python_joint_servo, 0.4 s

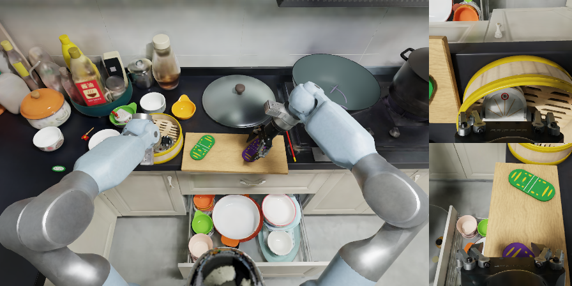R joints -98 -63 64 72 80 -11 -75, 534 -111 89, -3 47 -88, 100 5 0, 82. L joints 82 72 -43 -95 10 -32 15, 604 227 38, 50 -1 -86, 3 100 0, 66. Camera 2 18 891, 58 0 -82, 0 -100 0
right.servo_j([-1.708, -1.095, 1.115, 1.254, 1.394, -0.185, -1.308])
right.gripper.move(0.082)
left.servo_j([1.437, 1.259, -0.747, -1.658, 0.169, -0.561, 0.253])
left.gripper.move(0.066)

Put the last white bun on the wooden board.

right.gripper.move(0.083)
left.servo_j([1.374, 1.273, -0.756, -1.595, 0.132, -0.684, 0.263])
left.gripper.move(0.024)
